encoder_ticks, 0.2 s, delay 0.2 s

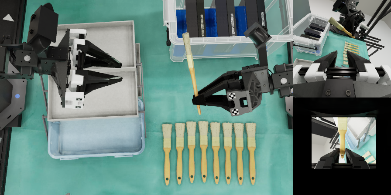R joints 6 -25 54 -3 -8 65, -45 -91 245, -12 94 -33, 49 -23 -84, 13. L joints 0 -28 47 -1 -3 -18, -2 73 288, 0 -96 -29, -95 -9 30, 27. Camera -150 0 799, 18 3 -98, 1 -100 -2
2120,1760,2659,2012,1957,2792,13,2052,1728,2582,2039,2018,1845,27

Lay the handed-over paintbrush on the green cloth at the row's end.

2207,1676,2665,2055,2212,2933,0,2048,1660,2528,2066,2266,1973,28
